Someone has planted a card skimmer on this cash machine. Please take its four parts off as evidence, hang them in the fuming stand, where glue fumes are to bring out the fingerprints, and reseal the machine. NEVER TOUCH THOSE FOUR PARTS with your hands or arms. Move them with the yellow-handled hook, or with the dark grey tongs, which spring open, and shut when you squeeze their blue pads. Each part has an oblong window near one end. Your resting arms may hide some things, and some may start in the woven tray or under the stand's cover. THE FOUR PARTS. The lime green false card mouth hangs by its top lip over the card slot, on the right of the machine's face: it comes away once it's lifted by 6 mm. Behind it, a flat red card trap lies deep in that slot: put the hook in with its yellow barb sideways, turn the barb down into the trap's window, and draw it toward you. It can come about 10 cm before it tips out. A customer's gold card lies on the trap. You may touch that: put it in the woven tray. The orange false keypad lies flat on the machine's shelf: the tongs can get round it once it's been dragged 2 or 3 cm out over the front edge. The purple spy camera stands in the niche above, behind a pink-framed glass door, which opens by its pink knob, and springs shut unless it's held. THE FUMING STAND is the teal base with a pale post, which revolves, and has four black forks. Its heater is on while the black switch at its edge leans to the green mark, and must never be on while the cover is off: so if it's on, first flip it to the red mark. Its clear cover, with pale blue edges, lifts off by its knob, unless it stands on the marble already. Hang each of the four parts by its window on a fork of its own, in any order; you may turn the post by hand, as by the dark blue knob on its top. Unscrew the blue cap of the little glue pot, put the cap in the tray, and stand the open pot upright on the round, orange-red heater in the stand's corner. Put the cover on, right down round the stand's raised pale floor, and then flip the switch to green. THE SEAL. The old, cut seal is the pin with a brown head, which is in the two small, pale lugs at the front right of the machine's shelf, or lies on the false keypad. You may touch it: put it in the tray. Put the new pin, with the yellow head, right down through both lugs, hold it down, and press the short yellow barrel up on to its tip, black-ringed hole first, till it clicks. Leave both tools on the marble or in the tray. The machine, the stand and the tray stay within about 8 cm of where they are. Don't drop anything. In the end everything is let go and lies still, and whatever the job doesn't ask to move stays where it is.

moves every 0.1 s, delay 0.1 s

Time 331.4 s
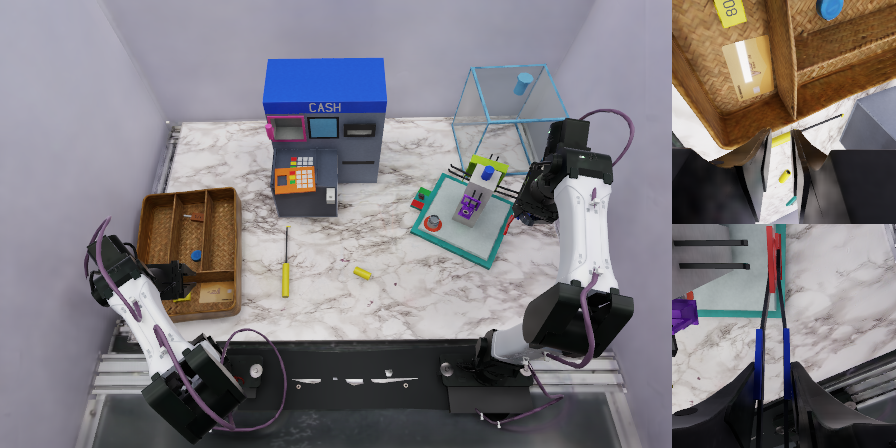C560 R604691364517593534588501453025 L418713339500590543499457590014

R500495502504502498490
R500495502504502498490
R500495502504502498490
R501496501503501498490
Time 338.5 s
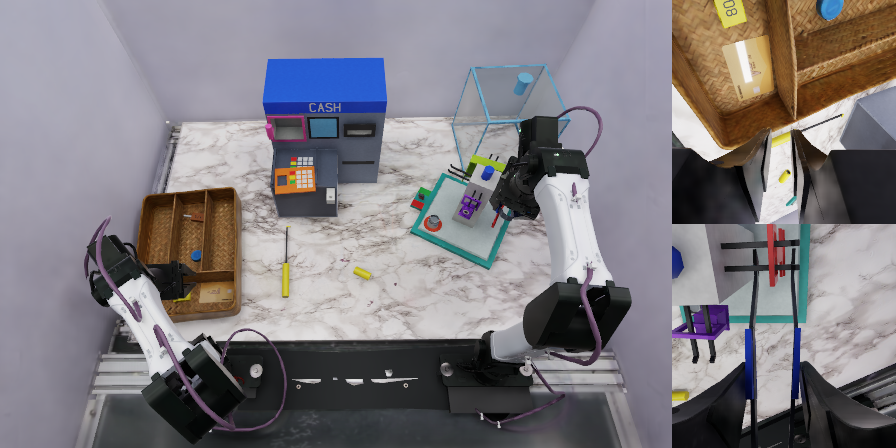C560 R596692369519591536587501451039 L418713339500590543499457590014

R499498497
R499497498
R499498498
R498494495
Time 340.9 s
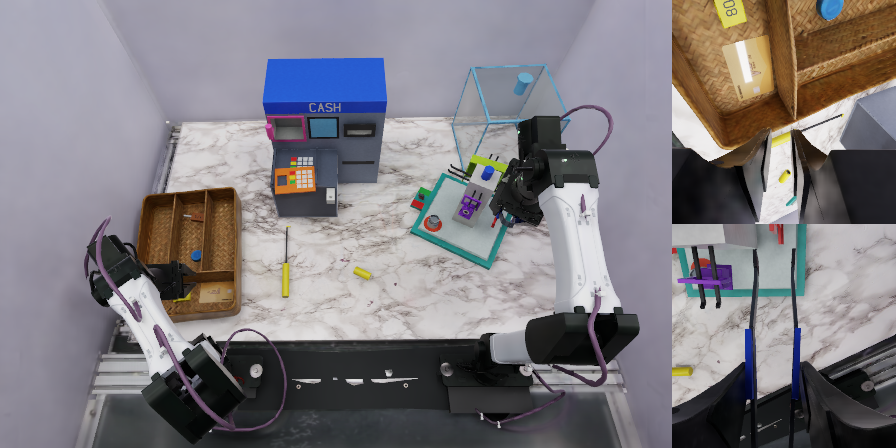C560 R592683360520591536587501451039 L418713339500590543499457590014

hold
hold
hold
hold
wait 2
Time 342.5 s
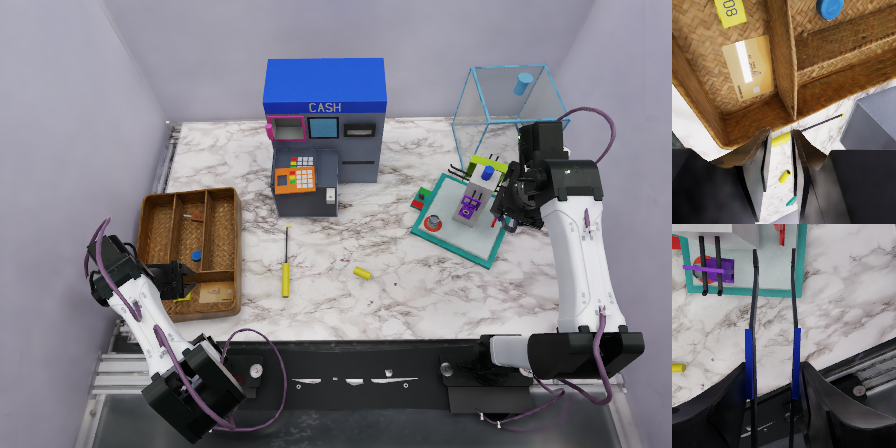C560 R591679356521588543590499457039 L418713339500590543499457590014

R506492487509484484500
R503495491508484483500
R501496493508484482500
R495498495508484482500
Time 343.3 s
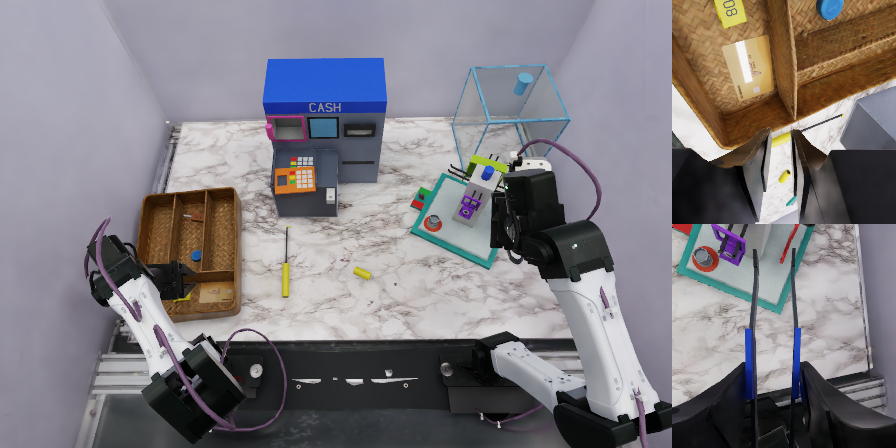C560 R585673346523570567597479489039 L418713339500590543499457590014

R478508504510492482500
R474510505511494483500
R471512506511495483500
R469514507512496484500
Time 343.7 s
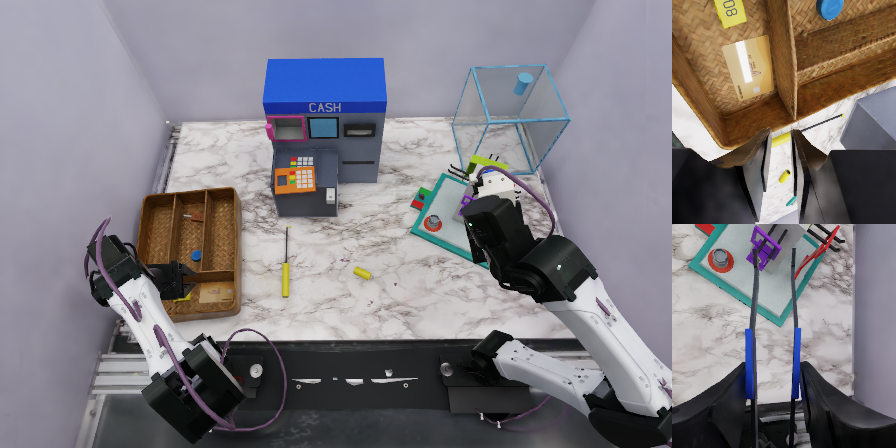C560 R576674344519561577593464505039 L418713339500590543499457590014

R466516508512497483500
R477513509510501487500
R475513508511500487500
R473513508511499488500
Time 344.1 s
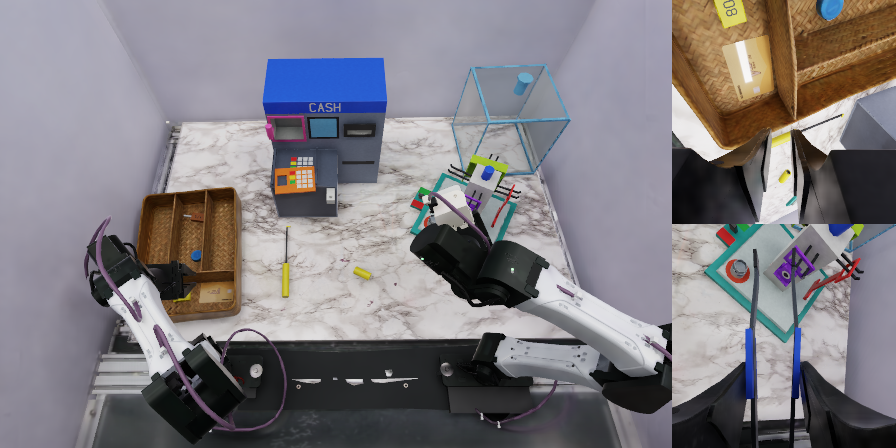C560 R564679345519553583586451512039 L418713339500590543499457590014

R478512506510498489500
R472512505510496488500
R471513506511496487500
R475511505510497488500
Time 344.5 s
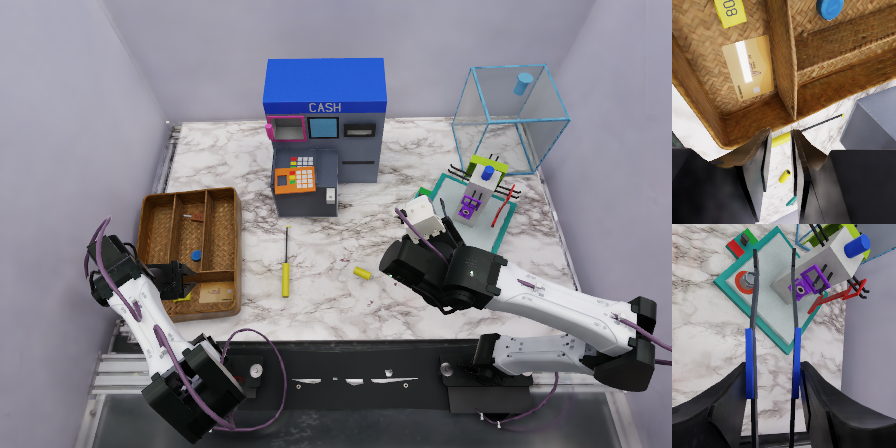C560 R555682345518546587580442514039 L418713339500590543499457590014

R470514504510495487500
R470513504511495486500
R476510504511496488500
R474512504510495486500
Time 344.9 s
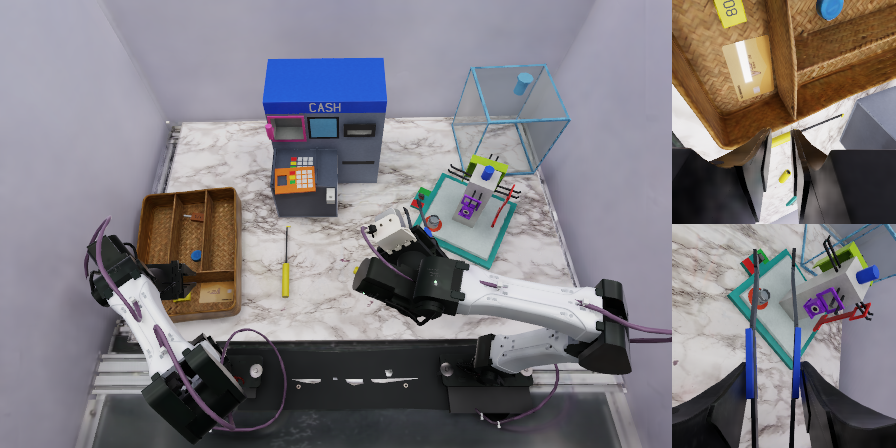C560 R542686346515538591572433516039 L418713339500590543499457590014

R477511505510495486500
R483508505509496488500
R484509504508496488500
R486508503508497488500
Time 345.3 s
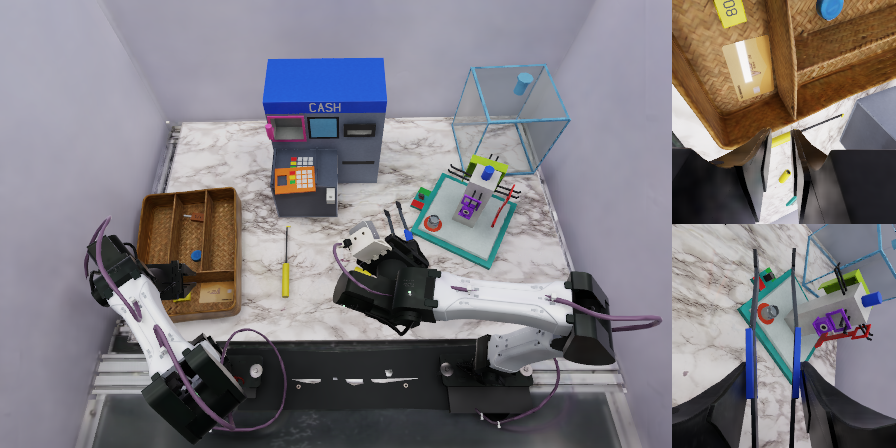C560 R535688346512533594567428517039 L418713339500590543499457590014

R486507503508497488500
R491507502507498490500
R494507503506499490500
R496506503506500491500
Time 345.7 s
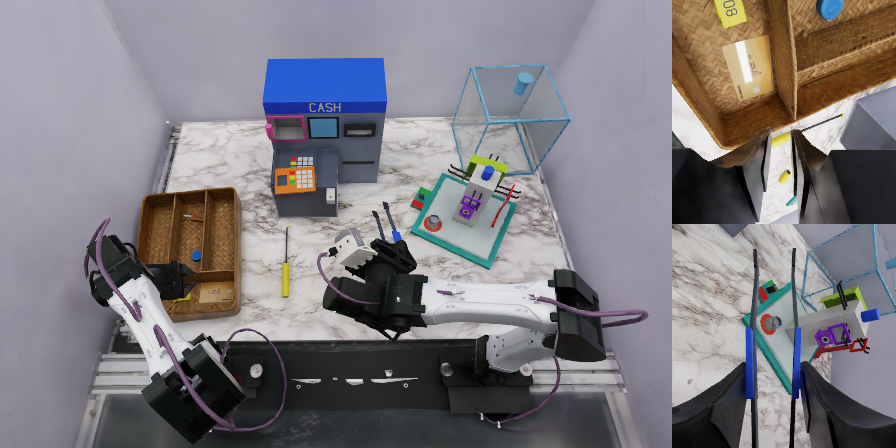C560 R530689346509529595562423517039 L418713339500590543499457590014

R496507502505500491500
R496508502505499491500
R496508501505499491500
R497507502505499491500
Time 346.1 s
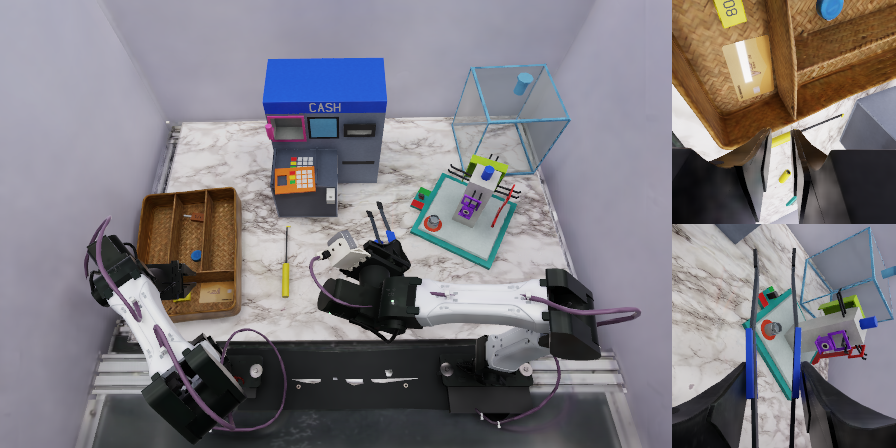C560 R527690347508527596559421517039 L418713339500590543499457590014

R497507502505500492500
R500507501504501492500
R503507501504501493500
R505506501503502493500
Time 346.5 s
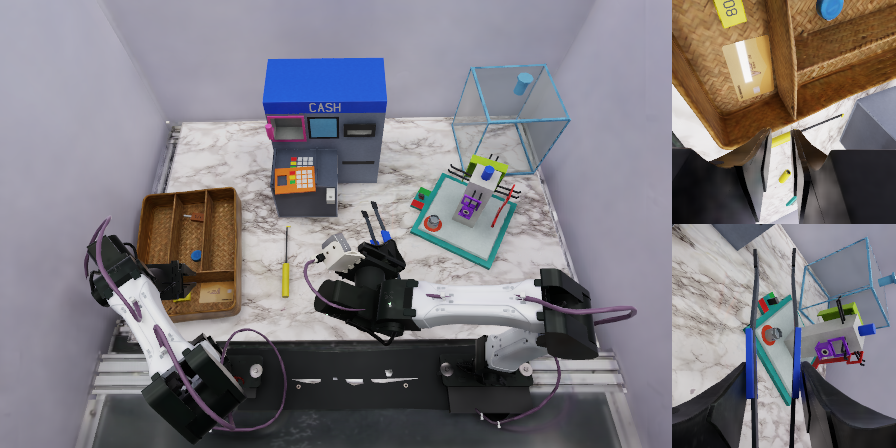C560 R525691347506525597557420517039 L418713339500590543499457590014

R506505501503502494500
R507505501503502495500
R507505501503502494500
R506505501503502495500
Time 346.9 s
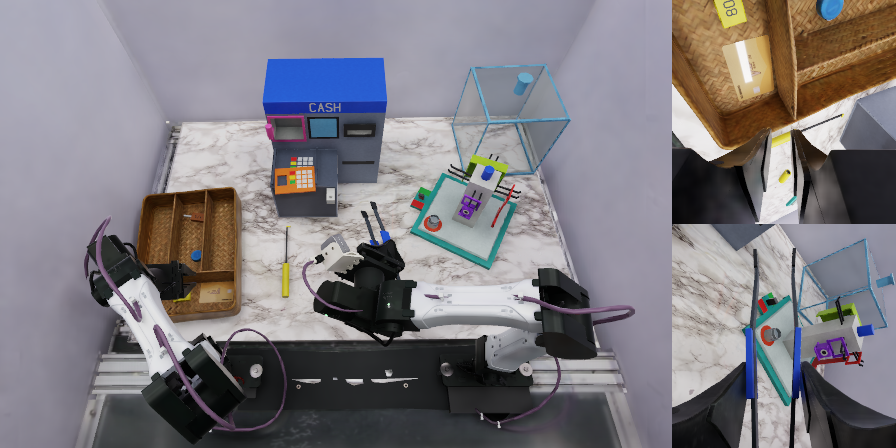C560 R525691347507524597556419516039 L418713339500590543499457590014

R504504501502501496500
R502502501
hold
hold
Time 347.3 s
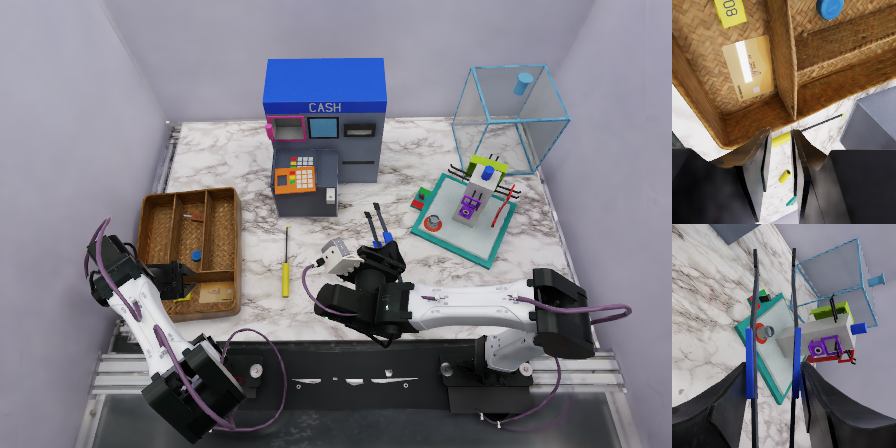C560 R526692347509522597552416514039 L418713339500590543499457590014

hold
R495500500500499500500
R491502500501498498500
R487504500502497496500
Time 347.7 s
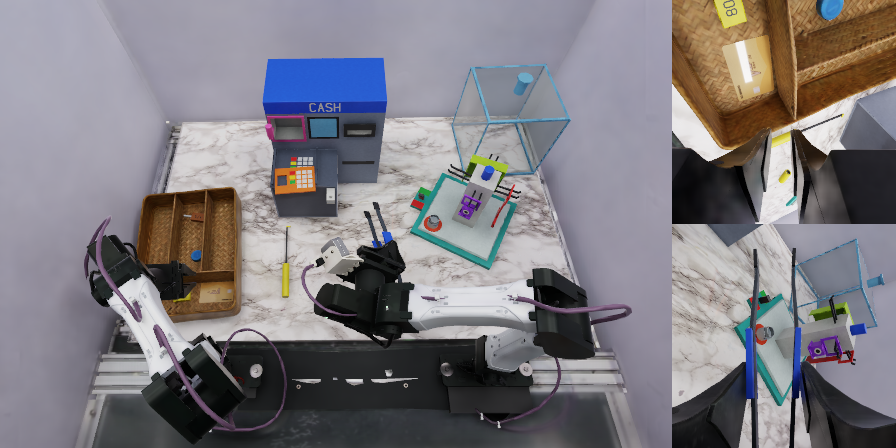C560 R526692347509521597552416514039 L418713339500590543499457590014

R484506500502496495500
R483506500502496495500
R482504500502496495500
R482503501503496496500
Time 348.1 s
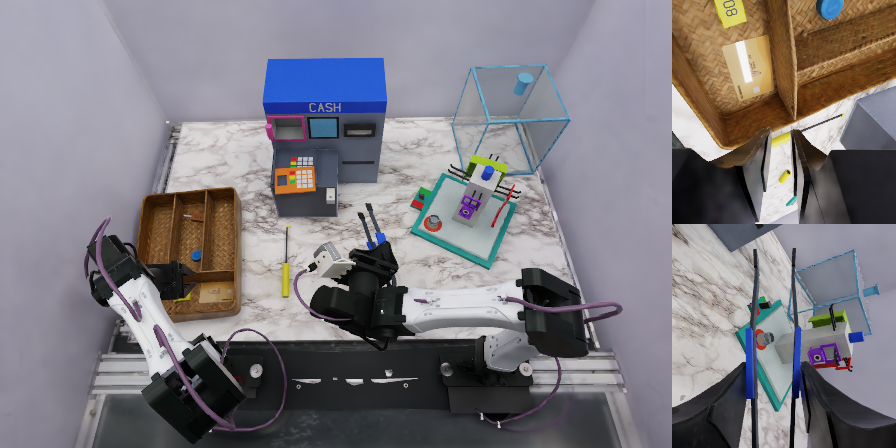C560 R522694348507519598547413514039 L418713339500590543499457590014

R482504500503496496500
R482504500502496495500
R481503501502496496500
R480503501502496496500
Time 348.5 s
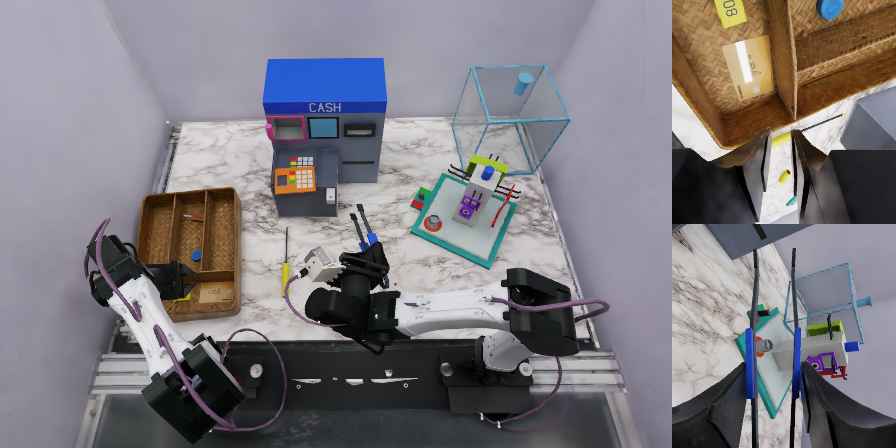C560 R518695348505516599542410513039 L418713339500590543499457590014

R481503501502496496500
R481503501503495496500
R481504501502495496500
R479504502503495495500
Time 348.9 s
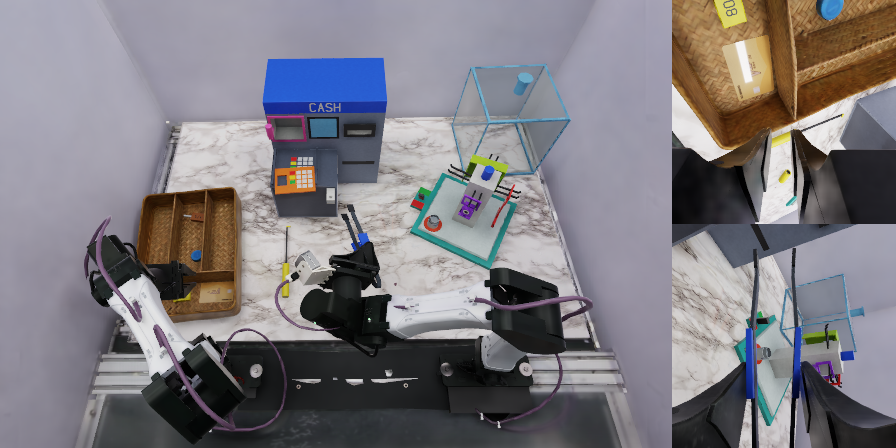C560 R514697349503513599536407511039 L418713339500590543499457590014

R476503503503495495500
R475503503503495494500
R475504504503495494500
R475502504503494494500
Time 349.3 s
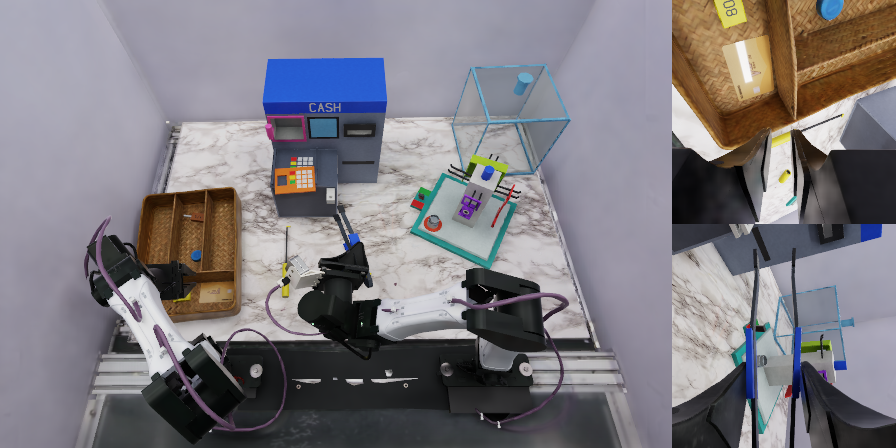C560 R509699350502510599528405509039 L418713339500590543499457590014

R474501504503494495500
R474500505503494495500
R473499507503494496500
R472498508504494496500
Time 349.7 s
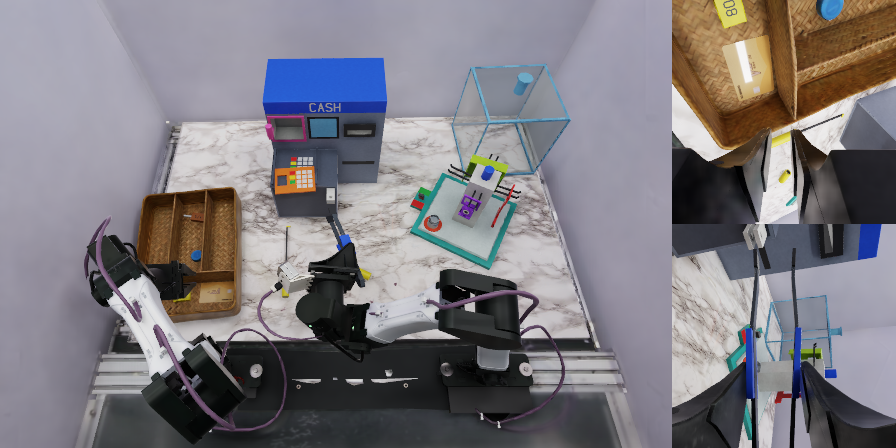C560 R505702351501507600518402507039 L418713339500590543499457590014

R470496510504494497500
R469494511504494498500
R468492512504494498500
R469492513504494498500
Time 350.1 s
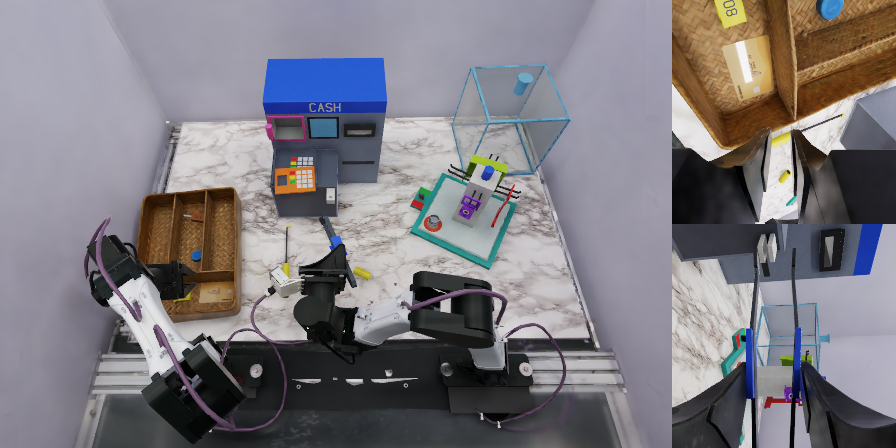C560 R500705352501505600508400504039 L418713339500590543499457590014

R471492513504493498500
R474493512504493498500
R478492509503493500500
R477491509503493501500
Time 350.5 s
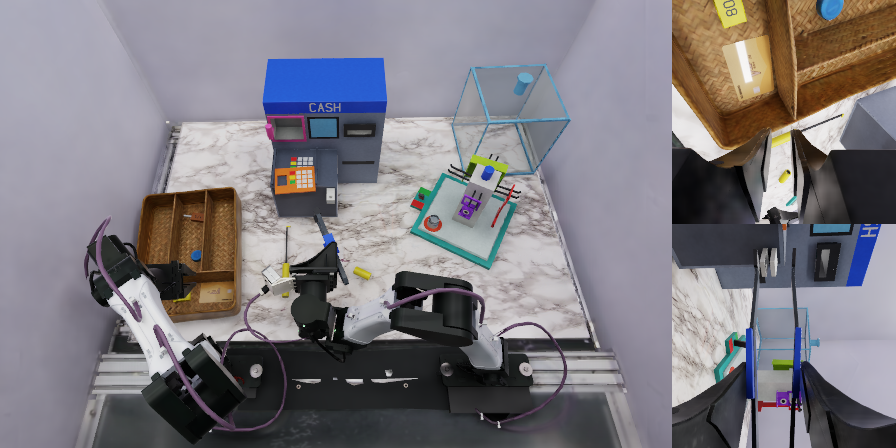C560 R497706354502502600501400502039 L418713339500590543499457590014

R477491509503493502500
R475492510503493501500
R475495510503492500500
R478494509502492501500
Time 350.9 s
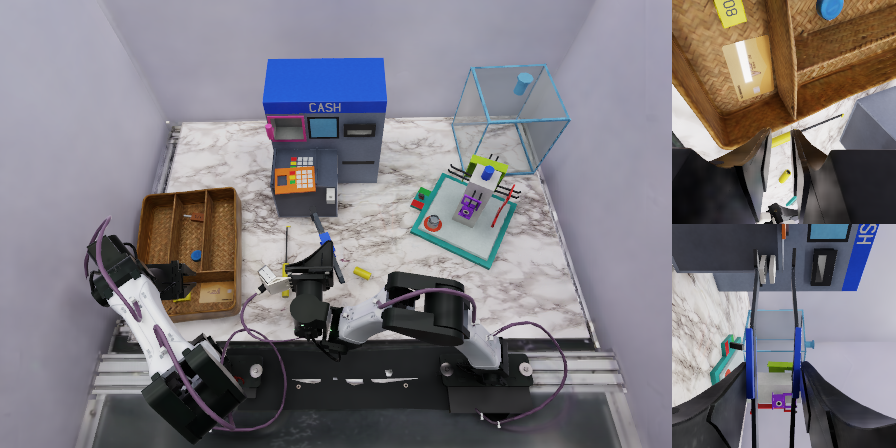C560 R495706355502501600498400501039 L418713339500590543499457590014

R480492508502492502500
R482491507502492503500
R482491507502492504500
R483491507502493504500
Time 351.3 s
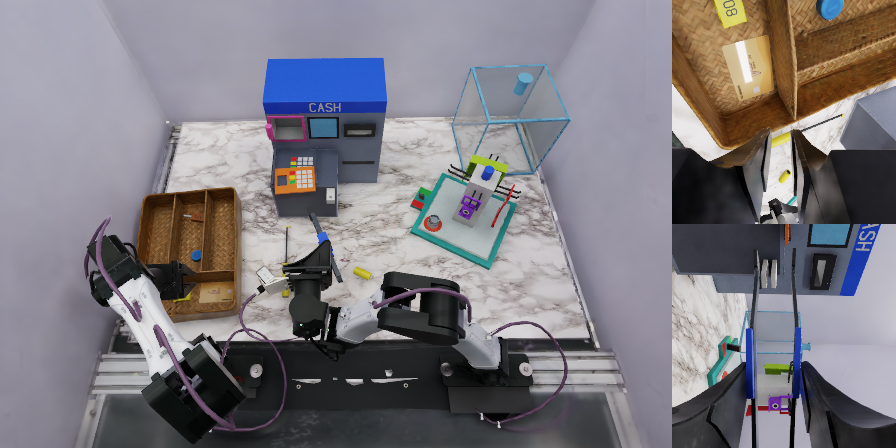C560 R494706355502501600496400501039 L418713339500590543499457590014

R483492507502493505500
R484493506502493504500
R488496503501494502500
R492498501501495501500
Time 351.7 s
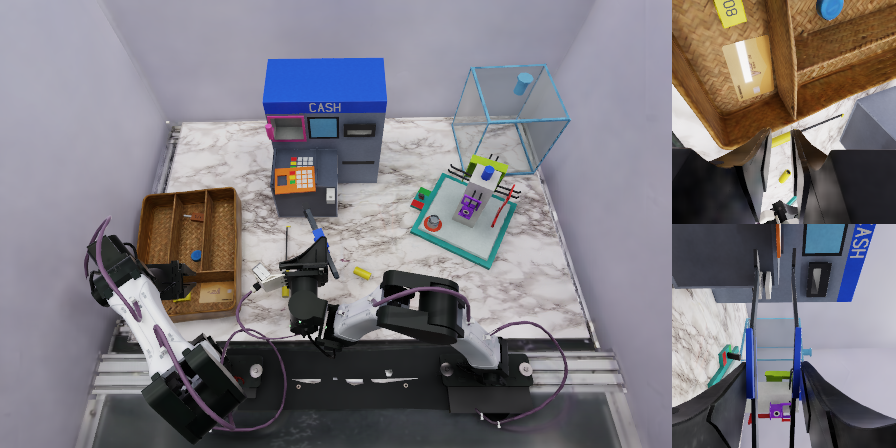C560 R491705357498499600499400499039 L418713339500590543499457590014

R495500500
R498500500
hold
hold
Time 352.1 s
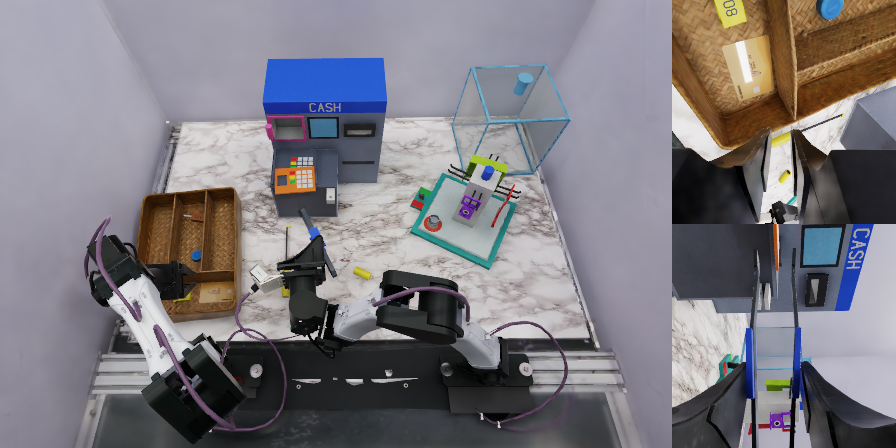C560 R489704357494499600500400499039 L418713339500590543499457590014

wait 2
R500500503
R499500507
R497500511
R496500514499501500500
R495500514
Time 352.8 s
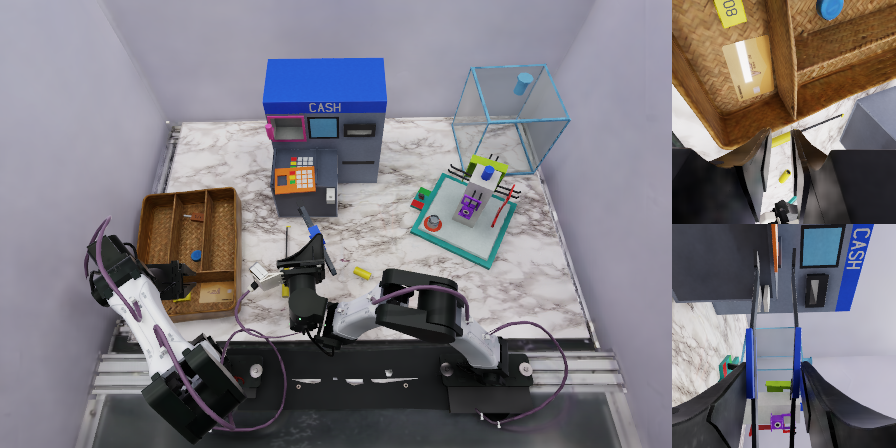C560 R489704359495498600501400498039 L418713339500590543499457590014

R494502513
R493503512
R493504513
R495504509
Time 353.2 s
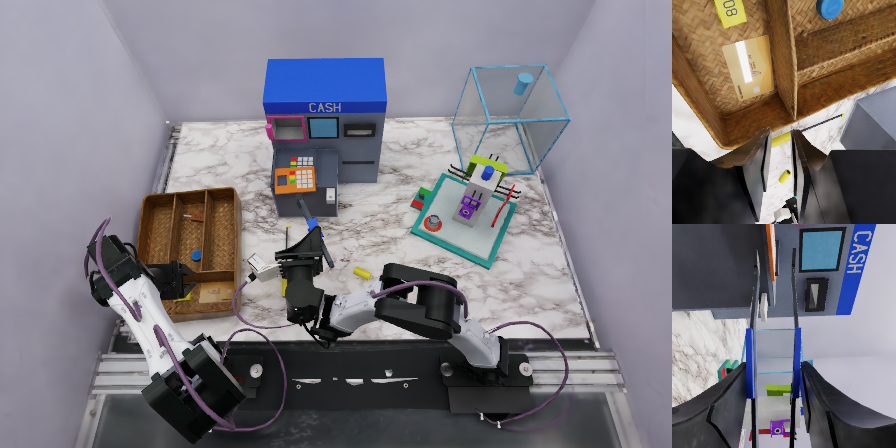C560 R488703363496498600501400498039 L418713339500590543499457590014

R496503505
R498503502
R498502501
R498502501
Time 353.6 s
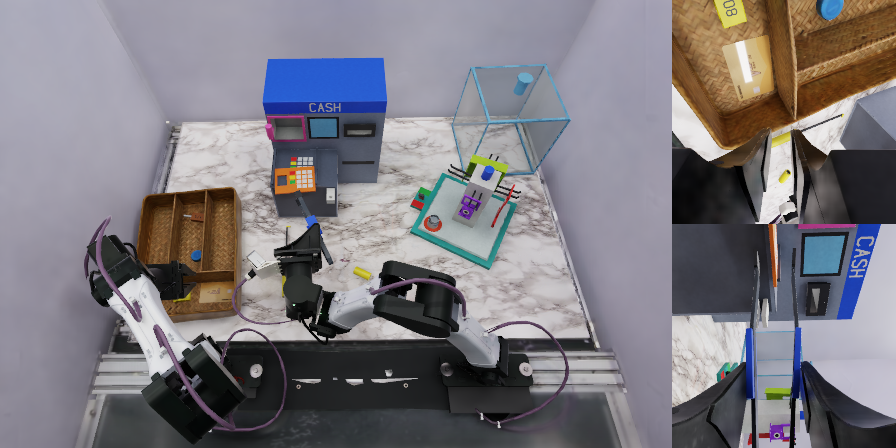C560 R487704364496499600500400499039 L418713339500590543499457590014

R498502500
R498502500
hold
hold
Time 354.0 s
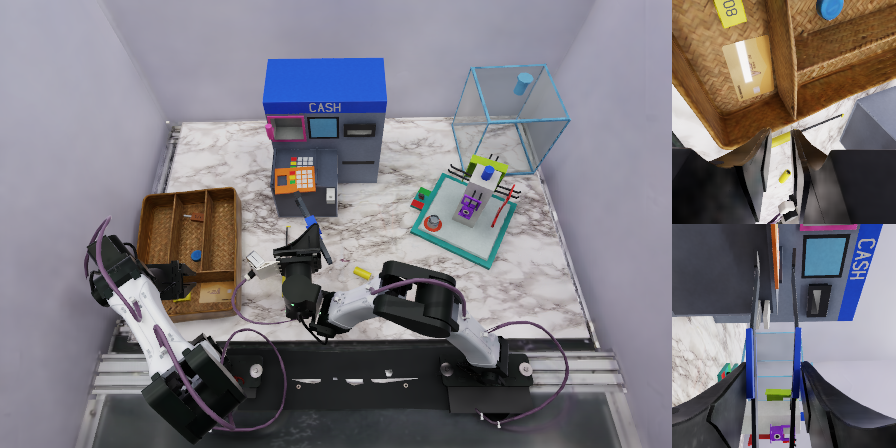C560 R487704365495499600500400499039 L418713339500590543499457590014

hold
R499500503
R498499506
R497499509
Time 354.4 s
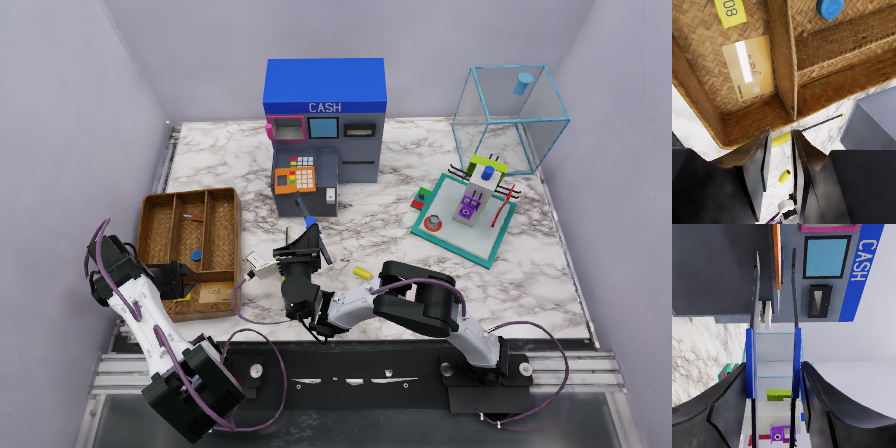C560 R486705365495500600500400500039 L418713339500590543499457590014

R497499511
R497500511
R496500510
R497500507
